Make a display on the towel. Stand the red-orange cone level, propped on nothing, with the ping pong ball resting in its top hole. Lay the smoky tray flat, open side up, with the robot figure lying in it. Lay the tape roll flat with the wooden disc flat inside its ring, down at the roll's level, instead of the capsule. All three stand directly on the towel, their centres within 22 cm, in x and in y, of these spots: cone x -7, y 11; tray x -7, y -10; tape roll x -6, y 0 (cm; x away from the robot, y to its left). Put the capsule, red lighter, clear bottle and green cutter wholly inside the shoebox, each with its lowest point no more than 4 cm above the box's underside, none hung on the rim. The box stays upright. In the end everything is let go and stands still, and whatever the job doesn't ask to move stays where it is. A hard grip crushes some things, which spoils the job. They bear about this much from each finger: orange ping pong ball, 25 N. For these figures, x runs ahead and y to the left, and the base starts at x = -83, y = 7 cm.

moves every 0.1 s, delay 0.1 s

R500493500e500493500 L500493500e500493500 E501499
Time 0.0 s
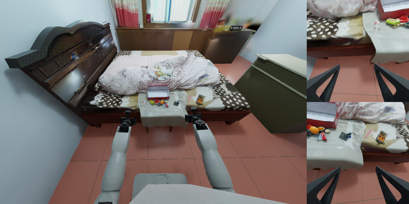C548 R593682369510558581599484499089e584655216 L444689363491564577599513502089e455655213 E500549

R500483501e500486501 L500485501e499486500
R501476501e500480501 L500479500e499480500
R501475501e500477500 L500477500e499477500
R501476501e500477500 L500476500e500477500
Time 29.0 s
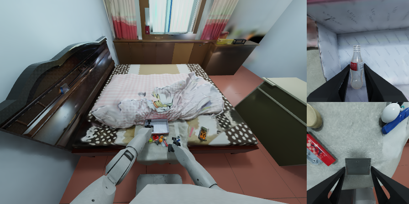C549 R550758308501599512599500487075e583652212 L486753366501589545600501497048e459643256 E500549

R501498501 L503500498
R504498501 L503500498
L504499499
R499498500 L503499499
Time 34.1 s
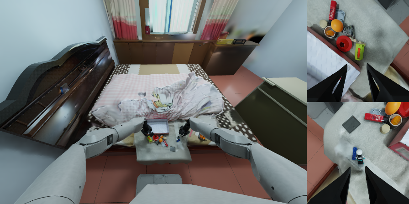C549 R575744340467589467432502573036e602622279 L486736338519596480424501434050e424620278 E500549

R500498505500489501500e473504505 L501507494511501509500
R499500502500493501500 L501503496508501506500
R496502499500495500500 L500503496508500507500e498507488
R495500500500495501500 L494506499512499511500e499510486
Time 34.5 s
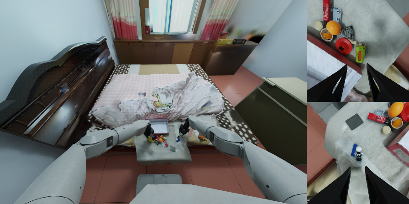C549 R575743342469588465425500566036e596622281 L487738337507599492423500436050e423621277 E500549

R498500499499497500500 L497507494507499507500
R496500499 L502507488504501504500
R496499500 L500505495507500506500
R496500499 L498503499507500506500
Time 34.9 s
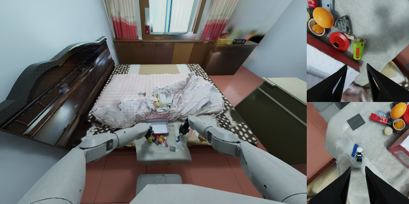C549 R576744342470588464423500564036e593623282 L485741337495600505424499435050e423623273 E500549

R496499499 L504500498504500503500e502506492
R497499499 L503500498e502506492
L502502493
L501501493
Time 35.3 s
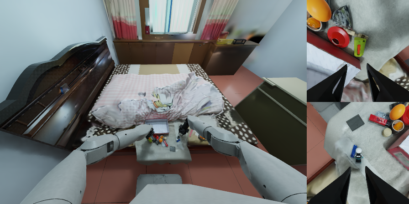C549 R575744342470588464423500564036e593623282 L486741338493599509424500435050e424625272 E500549

L500500496
L500500497
L499500497
L499499498
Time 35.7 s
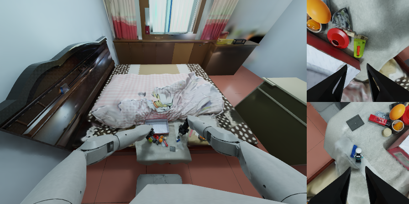C549 R575744342470588464423500564036e592623282 L486741337493599509424500435050e424625272 E500549

L500499499
hold
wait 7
R498508498 L501499498499501499500
R496518496500501500500 L501499496497502497500
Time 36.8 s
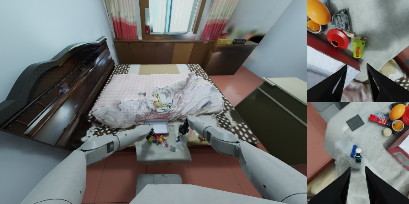C549 R575744342470588464423500564036e591624282 L487741336493599508424500435050e423626272 E500549

R494524495500502500500 L503501495495503495500
R493526494e485521496 L499505495493503495500e492511498
R494517493 L499509497494502495500
R495509496 L500514498495502496500
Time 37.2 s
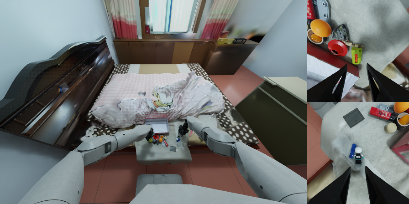C548 R574747344469588465425500566036e589624284 L490738336501600499421500439050e423624276 E500549

R501504498 L502514497496502497500
R505502500e497501499 L502512497497501498500
R506502500e497501499 L504510497
R505503499e498500500 L504509499
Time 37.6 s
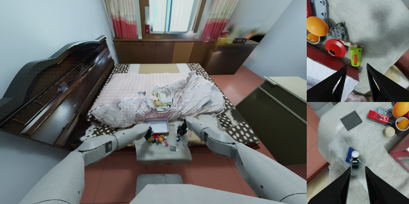C548 R573745345469588465424499565036e589624283 L489740336503600495420500440050e424624276 E500549

R504504497e497500500 L503509500
L502509500
R498500502 L502509499
L502507499
